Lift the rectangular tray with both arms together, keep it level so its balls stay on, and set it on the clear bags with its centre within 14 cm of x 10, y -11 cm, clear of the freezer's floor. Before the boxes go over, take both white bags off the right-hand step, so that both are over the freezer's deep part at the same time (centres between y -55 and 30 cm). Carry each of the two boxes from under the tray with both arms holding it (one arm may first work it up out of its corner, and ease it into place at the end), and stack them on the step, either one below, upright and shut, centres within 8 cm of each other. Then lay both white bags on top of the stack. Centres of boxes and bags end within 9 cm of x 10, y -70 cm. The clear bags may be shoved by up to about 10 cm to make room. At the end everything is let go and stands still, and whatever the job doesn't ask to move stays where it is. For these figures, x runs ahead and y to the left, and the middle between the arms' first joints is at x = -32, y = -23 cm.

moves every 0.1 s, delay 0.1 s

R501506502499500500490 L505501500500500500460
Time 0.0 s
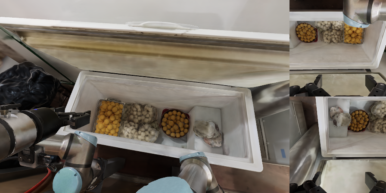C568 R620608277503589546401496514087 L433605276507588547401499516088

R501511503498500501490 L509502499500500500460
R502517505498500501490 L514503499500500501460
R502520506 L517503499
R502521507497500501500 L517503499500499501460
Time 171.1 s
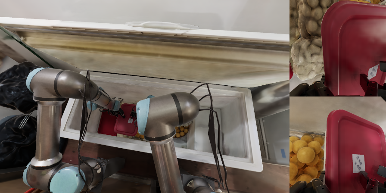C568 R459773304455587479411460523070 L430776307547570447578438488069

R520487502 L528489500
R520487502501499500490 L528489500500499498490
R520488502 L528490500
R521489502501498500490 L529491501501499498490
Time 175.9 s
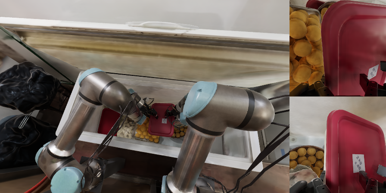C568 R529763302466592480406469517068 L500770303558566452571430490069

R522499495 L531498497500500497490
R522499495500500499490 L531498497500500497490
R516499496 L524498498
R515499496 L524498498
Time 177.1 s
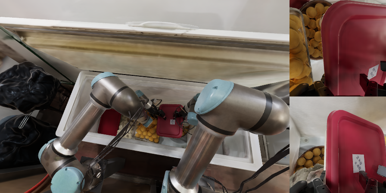C568 R545764300470593479405473517068 L516771301560563451568428491069

R516499496 L525498497
R516499496 L525497497501501497490
R517499495500500499490 L527498497501501497490
R519500495 L528498497501501497490
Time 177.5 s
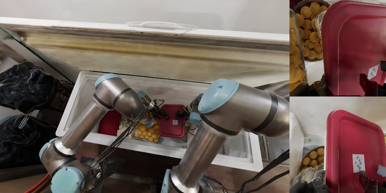C568 R550764299471593480405474517068 L521772300561563451568427491069

R520500495 L529498497500501497490
R521500495499500499490 L530498497500500497490
R521500495 L530498496500500497490
R521500495499500499490 L530498496500500497490
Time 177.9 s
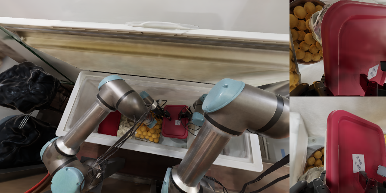C568 R556764298472594480405475517067 L527773300562562451567426491069

R515500496 L524497497
R515500496 L524497497
R515500495500500499490 L524497497501501497490
R517500495 L526497497501501497490
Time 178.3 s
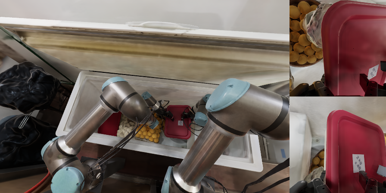C568 R561764298473594479404477517067 L532773299563561451566425491069

R519500495 L528498497501501497490
R520500495 L529498496500501497490
R521500495499500499490 L530498496500500497490
R521500495 L530498496500500497490
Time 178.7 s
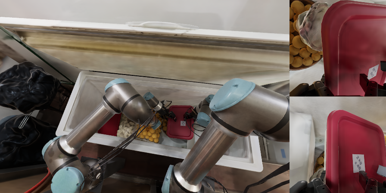C568 R566764297475595480404478517067 L537774298563560451565424491069

R520501494 L529498496500500497490
R520502494499500499490 L529499496500500497490
R520503494 L529500496
R520504494 L529501496
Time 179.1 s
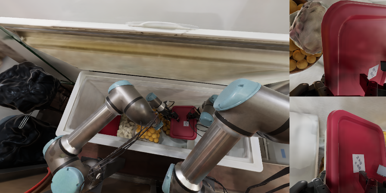C568 R572764296476595479404479517067 L543774297564559451564423491069

R520504494500500499490 L529501496501501497490
R520505494 L528501496501501497490
R520505494 L528502496501501497490
R520505494499500499490 L528502496501501497490
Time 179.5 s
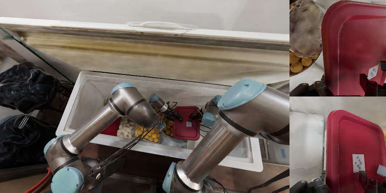C568 R578765295477595479403481517067 L549776297565558451563423491069

R519506494 L528503496
R519507494 L528503496
R519508495 L527504496
R518509495499499500490 L527505496500500497490
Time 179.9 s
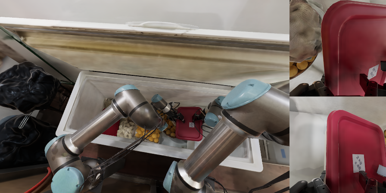C568 R583767294478595479403482517067 L555777296565557451562422491069

R518510495 L527506496
R518510495500500499490 L527506496
R517510494 L526506496
R516510494 L524505496
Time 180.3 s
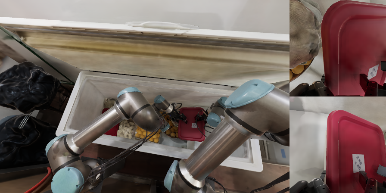C568 R588769293479596479403483517067 L560780295566557451561421491069

R514510494 L523505496
R512509495 L521504497
R511508495 L520504497501501498490
R509508496499500500490 L518503498
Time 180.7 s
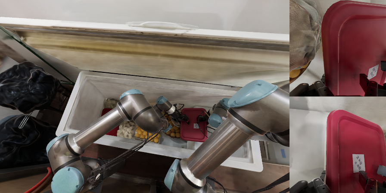C568 R593771293480596479403484517067 L565782294567556451561421492069

R508507496 L517502498
R507507496 L516502498
R505505496 L513500498
R503506497 L512501498500500498490
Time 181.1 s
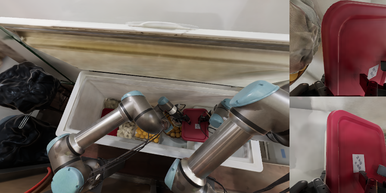C568 R596773292481596479403484517067 L568784294567556451560421491069

R501506497 L510501499
R500507497 L509501499
R500507497 L508501499
R499507497 L508501499
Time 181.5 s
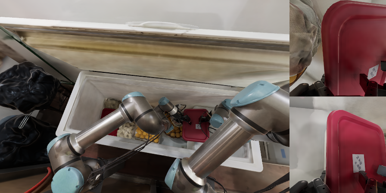C568 R597774292481596479403484517066 L569786293567555451560420492069

R499506497 L508500499
R499506497 L508500499
R498505497 L507499499
R498505497 L507499500
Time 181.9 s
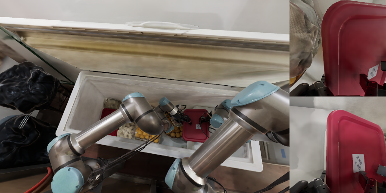C568 R598775292481596479403484517066 L570787293567555451560420492069

R498505498 L506499500
R498504498 L506498500
R498504498 L506498500
R498504498 L506498500
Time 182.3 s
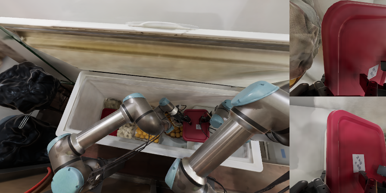C568 R598776292481596479403484517066 L570788293567555451560420492069

R498504497 L506499499
R497505497 L507499499
R497505497 L507499499
R497505498 L506499500
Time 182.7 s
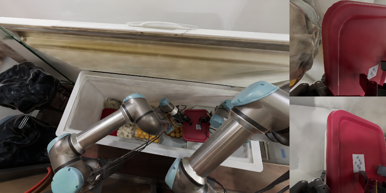C568 R599777292481596479403484517066 L571789293567555451560420492068

R497504498 L506499500
R497503498 L506497500
R497502498 L506496500
R496502498 L505496499
